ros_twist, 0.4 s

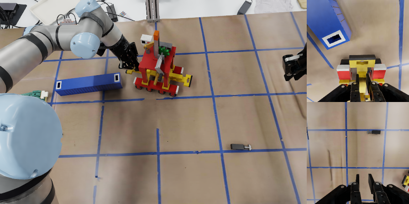R 472 -402 290, 0 0 -100, -1 100 0, 23. L 668 77 88, -13 -40 -91, 95 -30 -1, 19. Camera 178 -25 797, 41 4 -91, -2 -100 -6

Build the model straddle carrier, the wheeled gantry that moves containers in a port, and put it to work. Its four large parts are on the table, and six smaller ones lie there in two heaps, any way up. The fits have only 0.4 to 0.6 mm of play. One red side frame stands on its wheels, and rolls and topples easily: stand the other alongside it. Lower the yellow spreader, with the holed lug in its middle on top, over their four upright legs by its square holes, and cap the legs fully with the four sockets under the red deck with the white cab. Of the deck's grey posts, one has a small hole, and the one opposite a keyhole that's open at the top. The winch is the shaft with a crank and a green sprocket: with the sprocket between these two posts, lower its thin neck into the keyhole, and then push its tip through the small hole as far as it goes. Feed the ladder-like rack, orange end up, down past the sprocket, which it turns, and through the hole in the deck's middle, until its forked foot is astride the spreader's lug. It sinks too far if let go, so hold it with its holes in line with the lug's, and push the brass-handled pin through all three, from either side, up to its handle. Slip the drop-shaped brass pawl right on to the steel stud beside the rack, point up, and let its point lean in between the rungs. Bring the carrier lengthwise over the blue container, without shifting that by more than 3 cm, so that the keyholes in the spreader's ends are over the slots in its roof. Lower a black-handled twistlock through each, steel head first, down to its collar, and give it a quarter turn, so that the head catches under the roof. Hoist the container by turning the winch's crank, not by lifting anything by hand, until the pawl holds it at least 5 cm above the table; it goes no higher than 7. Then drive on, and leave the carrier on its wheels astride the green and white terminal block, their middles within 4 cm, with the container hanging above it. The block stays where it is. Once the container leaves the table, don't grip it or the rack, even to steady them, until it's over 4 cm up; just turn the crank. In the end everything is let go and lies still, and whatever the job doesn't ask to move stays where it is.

right_twist: {linear: {x: 0.000, y: 0.000, z: 0.000}, angular: {x: 0.00, y: 0.00, z: 0.00}}
right_gripper: {position: 0.023}
left_twist: {linear: {x: -0.017, y: 0.046, z: 0.001}, angular: {x: -0.01, y: -0.02, z: 0.31}}
left_gripper: {position: 0.000}
